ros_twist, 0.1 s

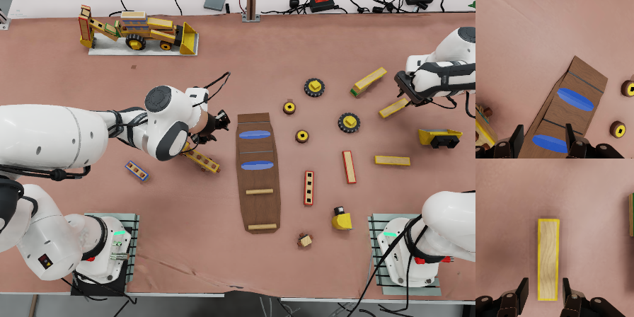R 516 -591 65, 1 -1 -100, 87 49 0, 44. L 340 113 156, 16 -33 -93, 52 -77 36, 53. Camera -49 27 1057, 31 3 -95, 0 -100 -3

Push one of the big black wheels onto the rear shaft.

right_twist: {linear: {x: 0.000, y: 0.000, z: 0.000}, angular: {x: 0.00, y: 0.00, z: 0.00}}
right_gripper: {position: 0.043}
left_twist: {linear: {x: -0.029, y: 0.029, z: -0.016}, angular: {x: 0.26, y: -0.04, z: 0.24}}
left_gripper: {position: 0.053}
